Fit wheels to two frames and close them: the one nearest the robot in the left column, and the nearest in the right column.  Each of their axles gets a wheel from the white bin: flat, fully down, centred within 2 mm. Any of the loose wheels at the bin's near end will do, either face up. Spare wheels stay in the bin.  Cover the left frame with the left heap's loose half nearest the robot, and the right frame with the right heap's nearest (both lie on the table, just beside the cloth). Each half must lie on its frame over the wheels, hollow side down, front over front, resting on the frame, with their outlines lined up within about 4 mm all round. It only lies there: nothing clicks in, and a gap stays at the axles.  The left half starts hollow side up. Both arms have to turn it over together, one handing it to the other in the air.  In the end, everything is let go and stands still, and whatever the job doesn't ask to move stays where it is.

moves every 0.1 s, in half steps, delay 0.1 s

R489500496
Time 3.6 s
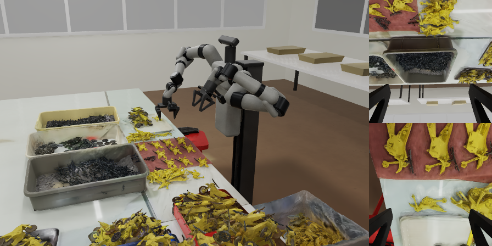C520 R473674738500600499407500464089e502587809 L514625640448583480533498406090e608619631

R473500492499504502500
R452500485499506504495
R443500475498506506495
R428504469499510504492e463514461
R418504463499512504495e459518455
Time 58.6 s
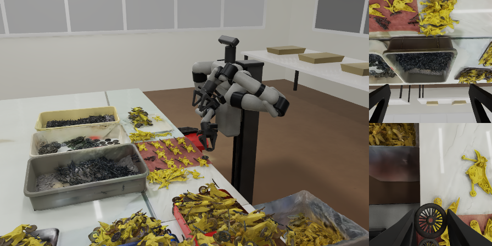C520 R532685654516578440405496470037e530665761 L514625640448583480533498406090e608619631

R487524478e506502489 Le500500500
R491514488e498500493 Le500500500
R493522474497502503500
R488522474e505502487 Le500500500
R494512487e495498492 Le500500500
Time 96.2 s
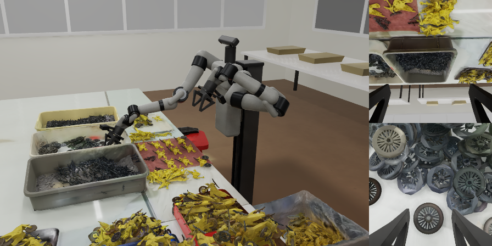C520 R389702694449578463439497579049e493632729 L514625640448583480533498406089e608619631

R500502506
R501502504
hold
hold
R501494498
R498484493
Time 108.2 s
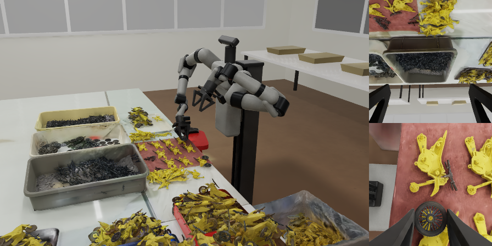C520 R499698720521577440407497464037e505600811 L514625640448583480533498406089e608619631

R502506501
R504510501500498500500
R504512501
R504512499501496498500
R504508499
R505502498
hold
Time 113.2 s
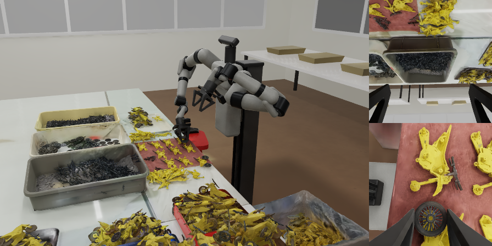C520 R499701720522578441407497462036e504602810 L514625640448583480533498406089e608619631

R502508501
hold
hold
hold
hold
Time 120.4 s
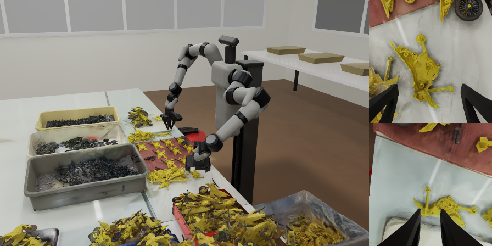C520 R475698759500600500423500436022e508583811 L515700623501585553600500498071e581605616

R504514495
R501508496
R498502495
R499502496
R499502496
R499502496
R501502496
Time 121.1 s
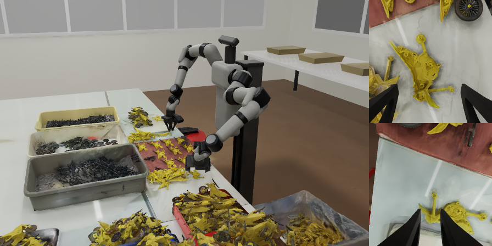C520 R477700760501600500423500436022e508584811 L515700623501585553600500498071e581605616

hold
hold
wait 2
R497510497502506501500 L504510499500496500500
R496520494502510501500 L506518500501494498500
R499522491501508498500 L509522499503494499500
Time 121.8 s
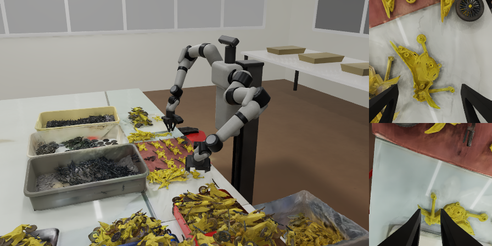C520 R476701759500600501422500438022e507586810 L516700623500585553600501499071e581605616

R500516494 L508518496
R499510497500504500500 L499508497e482490498
R498510499 L496506501e475486497
R501512498498504499500 L498510499
R499512497500504500500 L501512498
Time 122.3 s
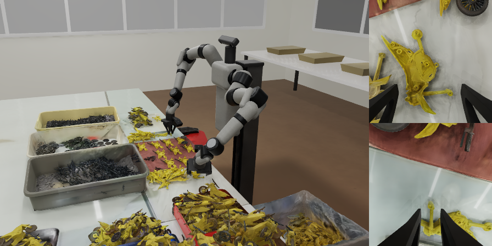C520 R476705758501600501419501441022e504589809 L517704622499584554600500501071e578605616

R500510500500504500500 L502512501
R501506498 L497506501e481490499
R498502499499502502477 L494500500499500502470e481488499
R498500499499502502477 L499500497498500499470
R499500497498500499492 L501500498498500499484
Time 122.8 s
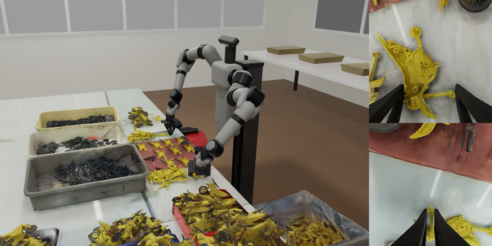C520 R476707759501600501418501443006e504591809 L517706623499584554600500501056e575604616

R501500496498500499495 L500500500500500500487
R501500498500500500495 L499500497500500500487
R500500500500500500495 L500500500500500500487
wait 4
R503500499500496500495
R503500499500490500495
R503500497500484500495
R506500502500484500495
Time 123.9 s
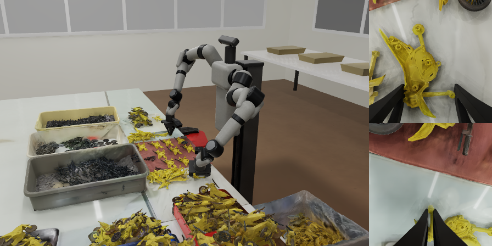C520 R476707758500600500420500440005e504590809 L517707623499584554600500501055e575604616

R507500505503482499495
R506500507503482499495
R504500506503482499495
R505500504502480501495
R504502506502484501495
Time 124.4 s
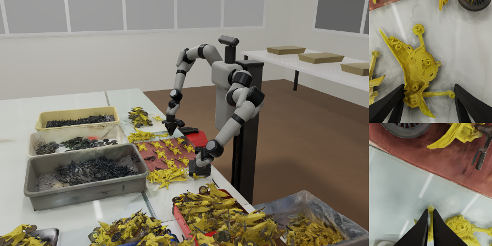C520 R477707757500600499430499428005e504589809 L517707623499584554600500501055e575604616

R504502506503488499495
R502500505503492499516
R502500505503496499516
R502500505503498499512
R502502507
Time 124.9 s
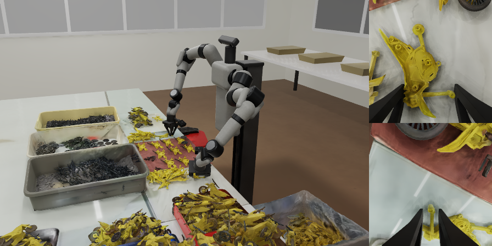C520 R478707757500600499436499423018e504589808 L517707623499584554600500501055e575604616

R502502505
R501500504
hold
R499486502
R500472500
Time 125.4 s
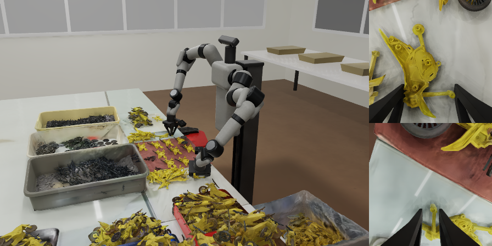C520 R478707757500600500436500423019e504588809 L517707623499584554600500501055e575604616

R501462498
R501458503
R502474505
R501490503
R504498501
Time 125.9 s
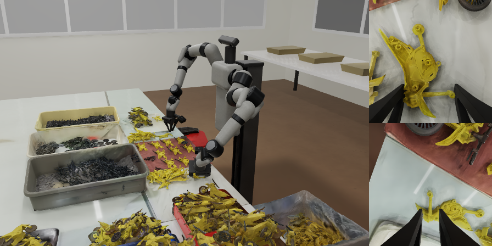C520 R477700756499600500437500422019e507584810 L517707623499584554600500501055e575604616

R504500501
R506500502
R504500501
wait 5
R501486498
R500472500
R496462501499504502500
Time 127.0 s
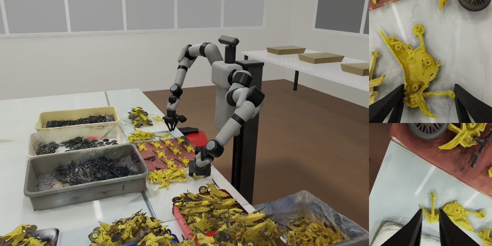C520 R478698756501600500437501422019e508583810 L517707623499584554600500501055e575604616

R492462504501508503500
R493476502501514503500
R491490501499518502500
R491498501499524502505
R489500500499530502505
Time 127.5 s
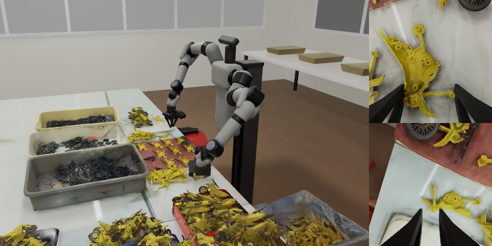C520 R478693757502600500429501430020e510580811 L517707623499584554600500501055e575604616

R487500495497534503506
R488500493497536503500
R489502494497538503505
R488502493497538503500
R489502496497538503505
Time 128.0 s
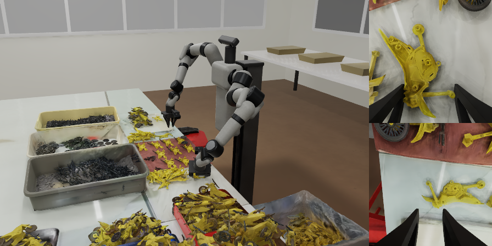C520 R476693758501600499410501457027e509582811 L517707623499584554600500501055e575604616

R488502493497536503500
R490504492497536501506
R490504492499536502500
R490504492499536502505
R490504492497536501500
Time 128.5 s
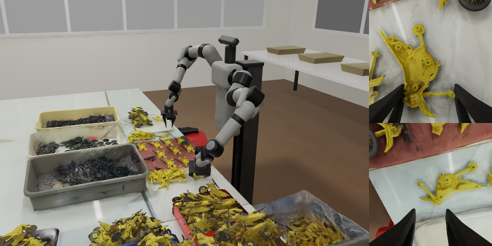C520 R474693758500600498400500491035e507586811 L517707623499584554600500501055e575604616

R489504494497536503505
R491504497499536502500
R492506499499538502505
R488504498499538502500
R488506504502538501505
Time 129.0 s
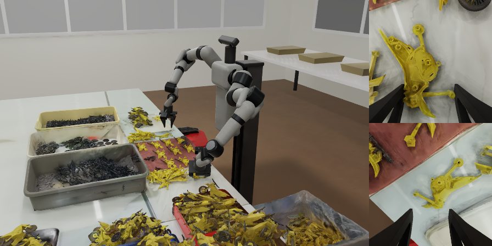C520 R473693756498600495403500526042e504591811 L517707623499584554600500501055e575604616

R487506502501538503500
R487506500499536502506
R489506502499536502500
R485504501501538503505
R485504499501538503500
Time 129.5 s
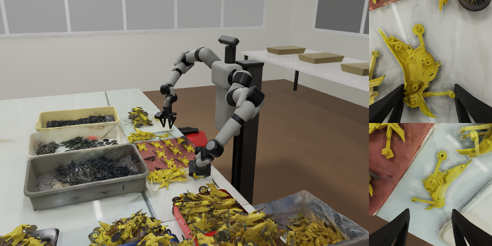C520 R471694756497600495418501557049e503593810 L517707623499584554600500501055e575604616

R482500498501530504500
R459484496500526511500e473420428
R443486486501520515500
R464504482499512508500
R492524493
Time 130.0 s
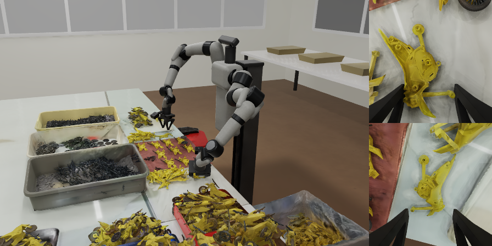C520 R468696756495600495436501577051e498582798 L517707623499584554600500501055e575604616

R499528504504504501500e484504475
R497518503e487498476
R491502497
R483494494
R488496498
